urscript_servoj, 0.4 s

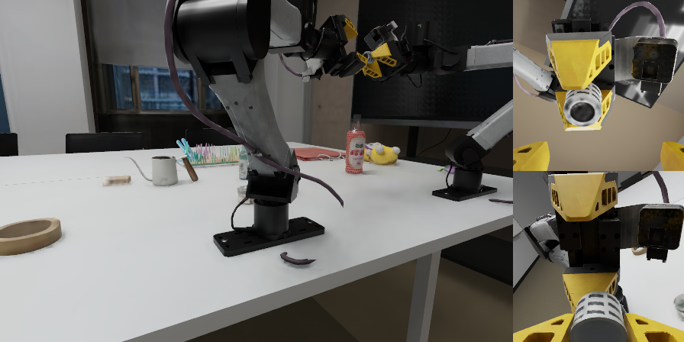R joints 46 47 43 2 -44 26, 110 -27 348, -1 100 -1, 89 1 -46, 26. L joints -49 46 45 4 40 -118, 108 24 367, 3 -100 3, 44 4 90, 63. Camera -404 538 219, 88 -43 -21, -44 -90 0
servoj([0.7979, 0.8143, 0.7548, 0.0397, -0.7764, 0.4588]) # right
rq_move(184) # right
servoj([-0.8612, 0.8072, 0.7777, 0.0722, 0.6900, -2.0592]) # left
rq_move(83) # left

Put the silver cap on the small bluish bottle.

rq_move(213) # right
servoj([-0.9008, 0.8465, 0.7632, 0.0954, 0.6536, -2.0341]) # left
rq_move(81) # left
